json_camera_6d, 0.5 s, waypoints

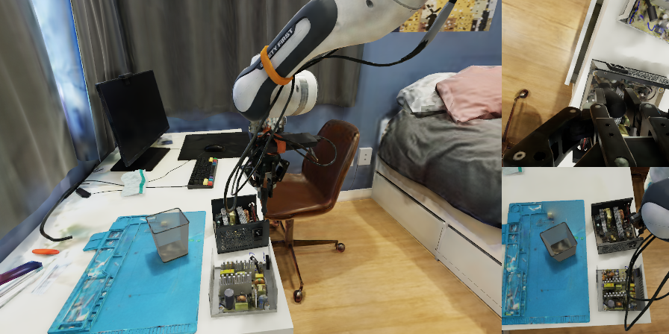R 38 71 756, 1 94 34, -90 15 -41, 21. Camera 535, -2 -92 -40
{"arm": {"position": [0.038, 0.071, 0.756], "rotation": [0.433, 0.302, -0.849, -0.901, 0.152, -0.406], "gripper": 0.021}}

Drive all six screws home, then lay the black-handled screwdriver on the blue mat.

{"arm": {"position": [0.036, 0.070, 0.764], "rotation": [0.133, 0.345, -0.929, -0.991, 0.055, -0.122], "gripper": 0.000}}
